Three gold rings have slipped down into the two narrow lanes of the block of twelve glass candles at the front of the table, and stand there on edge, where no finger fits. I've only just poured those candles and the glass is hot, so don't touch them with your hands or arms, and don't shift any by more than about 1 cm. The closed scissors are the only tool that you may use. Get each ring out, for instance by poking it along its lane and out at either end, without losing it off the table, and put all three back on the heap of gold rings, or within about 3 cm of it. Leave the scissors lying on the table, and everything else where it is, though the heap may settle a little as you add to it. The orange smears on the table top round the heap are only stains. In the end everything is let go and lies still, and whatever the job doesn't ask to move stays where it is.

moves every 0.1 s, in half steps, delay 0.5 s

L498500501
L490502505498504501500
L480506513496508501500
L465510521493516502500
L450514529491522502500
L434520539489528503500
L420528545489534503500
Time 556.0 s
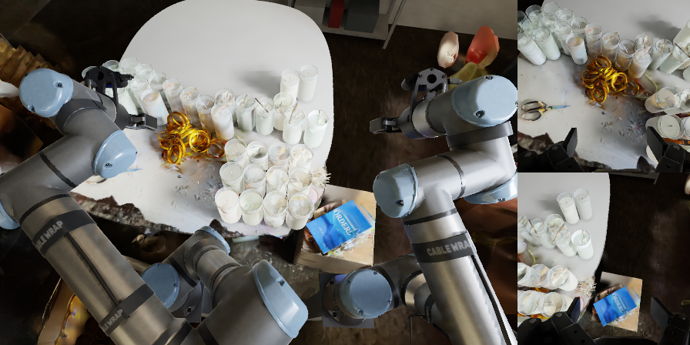C560 R587648360500587549600501497087 L419649365502588547600498499087

L405536554487540502500
L391546558487546500500
L380556563486552498500
L367568563487556496500
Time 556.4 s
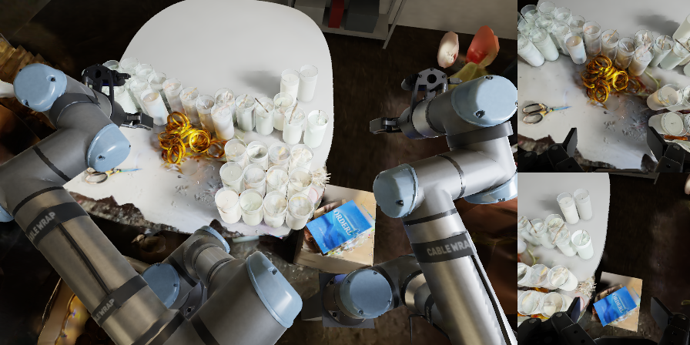C560 R587648360500587549600501497087 L415651367504590544600499493087

L359580563489560495500
L350594563492562493500
L343606558495564490500
L340620555497566489500
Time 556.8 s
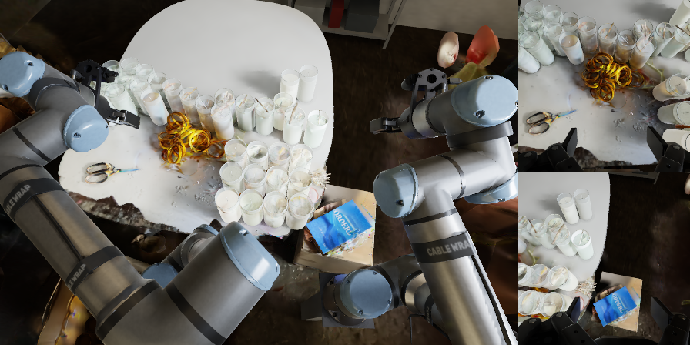C560 R587648360500587549600501497087 L404655373509592538597499478087

L338632548500568485500
L340644543503568484500
L342654535506566481500
L347662526510564480500
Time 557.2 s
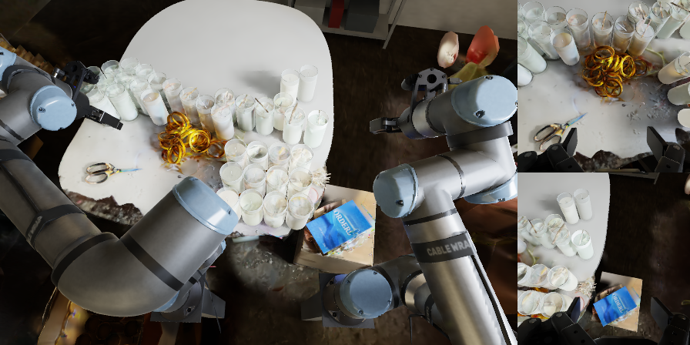C560 R587648360500587549600501497087 L388664380519593530589496455087

L355668518512562479500
L364672510517560478500
L374672503519556478500
L386670498519552478500
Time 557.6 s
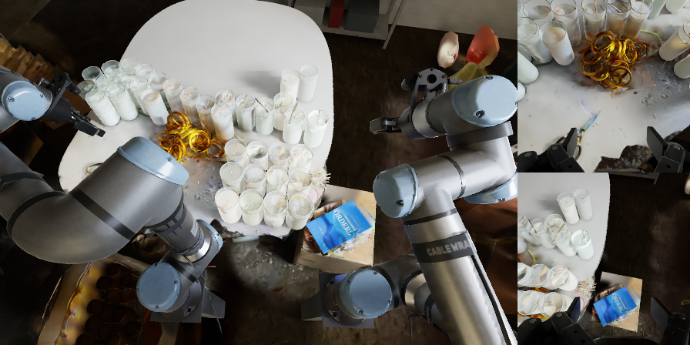C560 R587648360500587549600501497087 L369679387532592522573491432087

L398664493521548479500
L412654489521544479500
L425642486520538481500
L437628486520532483500
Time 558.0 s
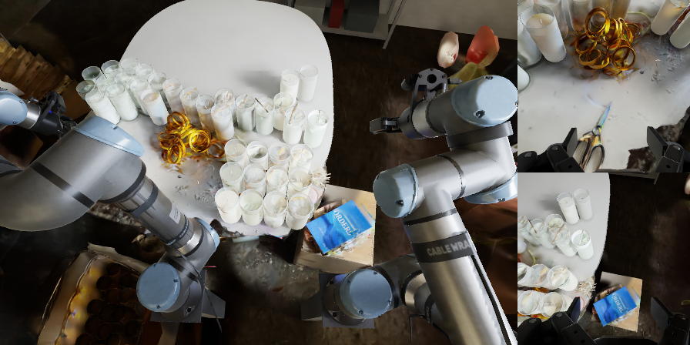C560 R587648360500587549600501497087 L351698389545588516552489415087

L450610485517526486500
L462588489514522487500
L472564490511516491500
L483542495506510493500
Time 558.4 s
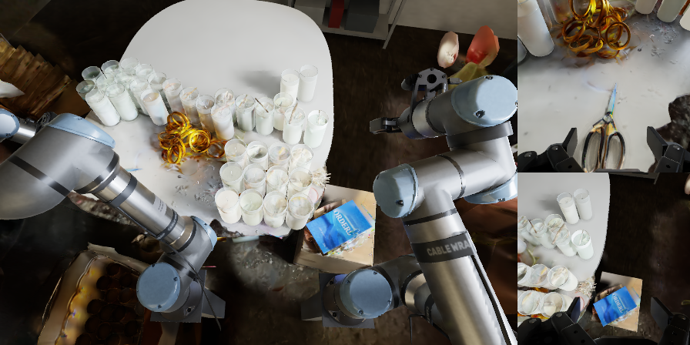C560 R587648360500587549600501497087 L339718389555583512532493406087

L488524497503506497500
L494512498
L496506499
L498504499
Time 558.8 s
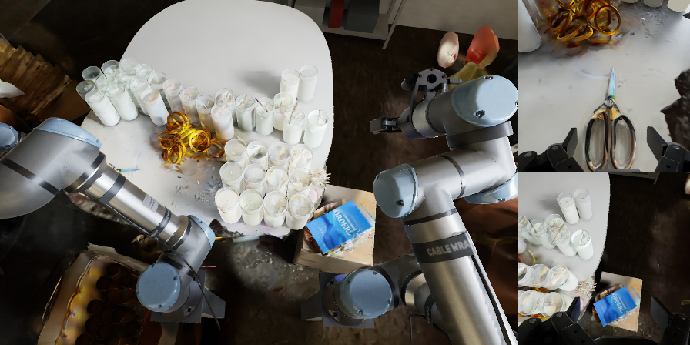C560 R587648360500587549600501497087 L332732387562578511520498402087

hold
hold
hold
hold
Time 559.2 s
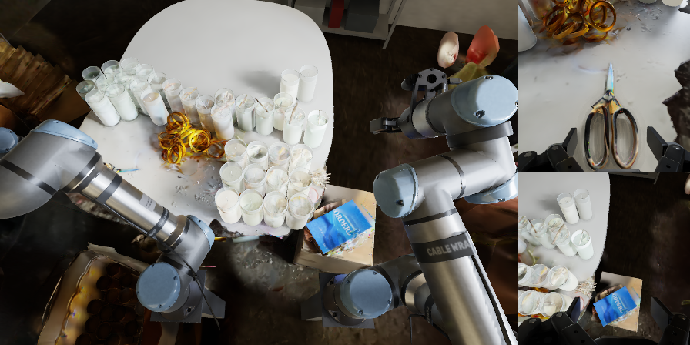C560 R587648360500587549600501497087 L331735387564577511517500401087

hold
L504510499502500501460
L508518500502500501460
L513526500500500500460
L515530500
L514530502500500500463
L514530502500500500478
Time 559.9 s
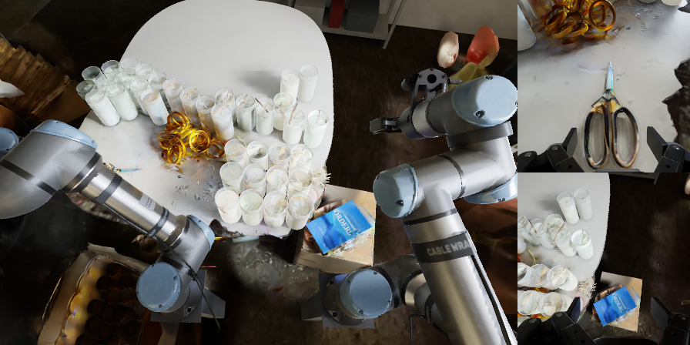C560 R587648360500587549600501497087 L330736387564576510517500401087

L512524501500500500490
L510522501500500500490
L508522502
L506520502
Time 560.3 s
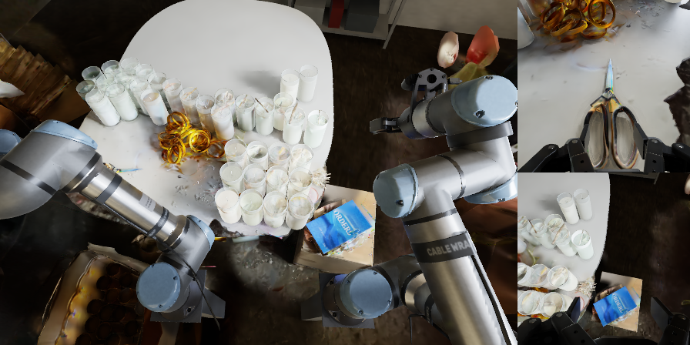C560 R587648360500587549600501497087 L331738386563577511517500401053

L504520501
L504520501
L502518501
L502516501
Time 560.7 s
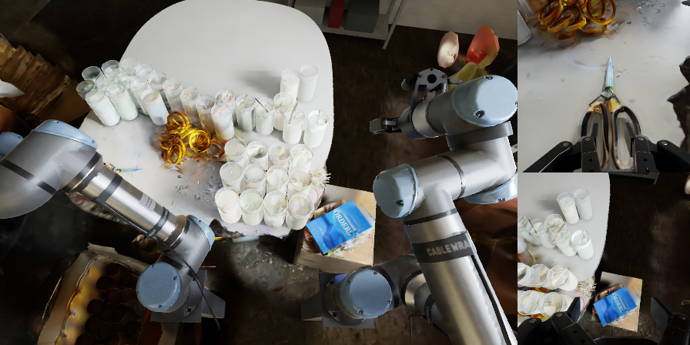C560 R587648360500587549600501497087 L332741387563577511517500401037

L502514501
L502514501
L504512501
L504512501
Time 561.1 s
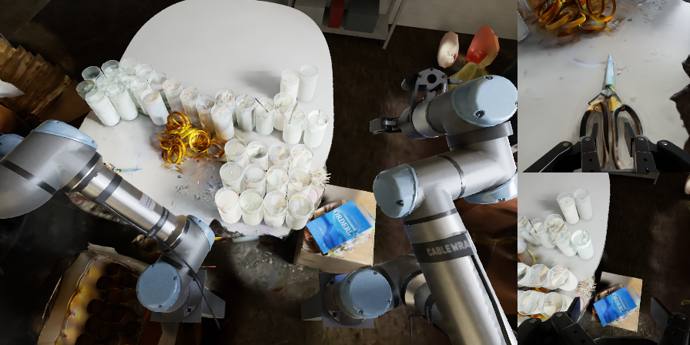C560 R587648360500587549600501497087 L333744387563577510517500401037

L504510501
L504510501
L502510501
L502510501
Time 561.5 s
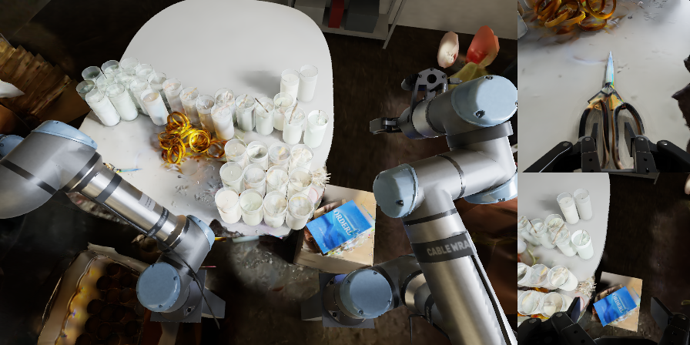C560 R587648360500587549600501497087 L332745387563577510517500401037

L502510501
L502510501
L502508501
L502508501
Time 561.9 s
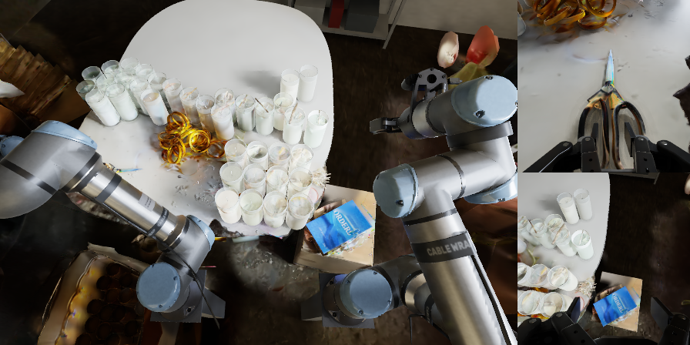C560 R587648360500587549600501497087 L333747387563577510516500401037

L502508501
L502506501
L504506501
L504504501
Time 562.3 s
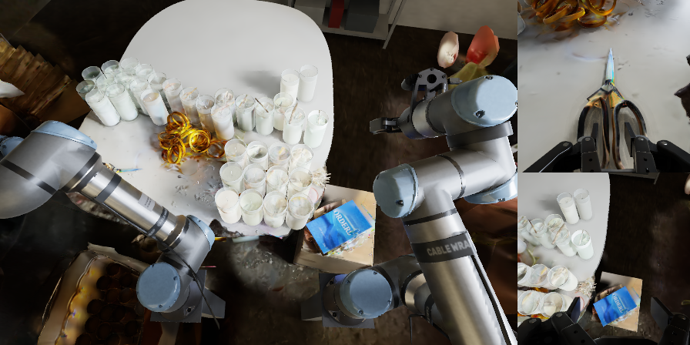C560 R587648360500587549600501497087 L333748387563577510516500401037

L504502501
hold
hold
L502500501501500498463
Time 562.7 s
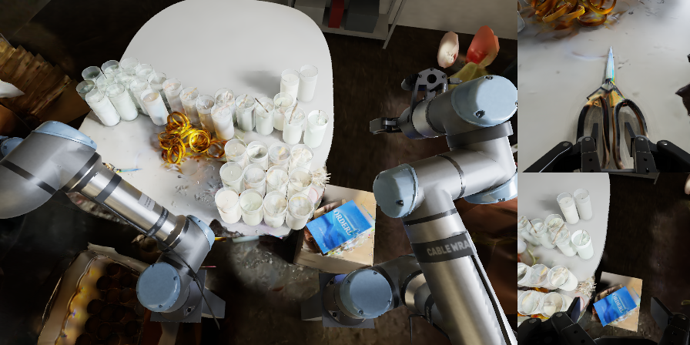C560 R587648360500587549600501497087 L332749387563577510516500401037

L502500501500500500463
L500500500500500500463
hold
L500500500500500500476
L500500500500500500476
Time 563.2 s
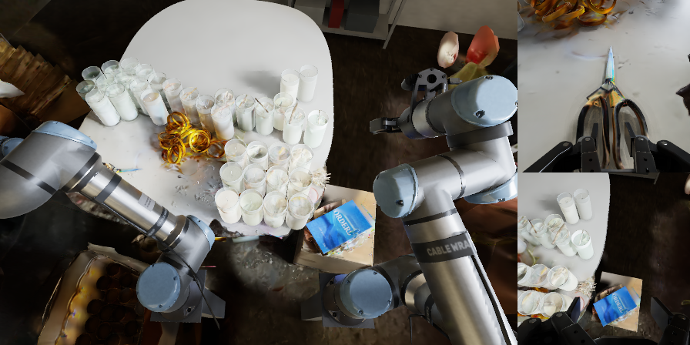C560 R587648360500587549600501497087 L333749387563577510517500401037

L500500500500500500476
hold
hold
hold
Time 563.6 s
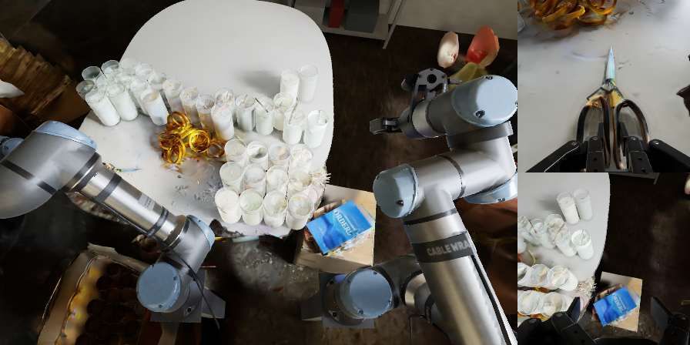C560 R587648360500587549600501497087 L333749387563577511517500401023

hold
L500486500
L500470500
L500428500
L498388499
L498356501
L498338499
L498328499
L498324499
L498364499
L498404499
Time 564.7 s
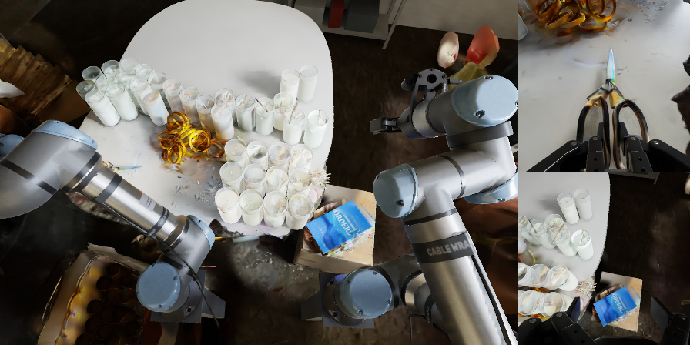C560 R587648360500587549600501497087 L333743387564576510517499401023

L498442499
L498468499
L498484499
hold
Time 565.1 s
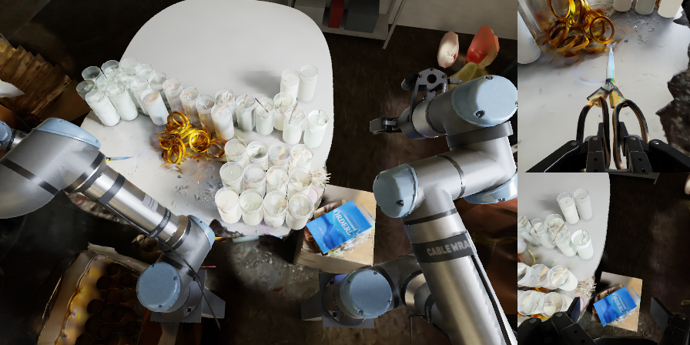C560 R587648360500587549600501497087 L333724387564576510517499401023

L500506500
L500510500
L500510500
L500510500
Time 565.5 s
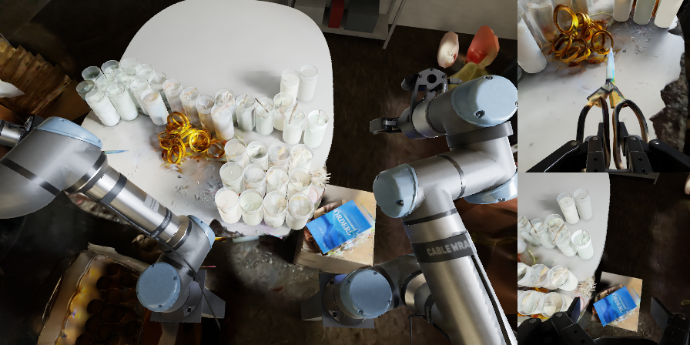C560 R587648360500587549600501497087 L333714387564576510517500401023

L500508500
L500506500
L500504500
hold
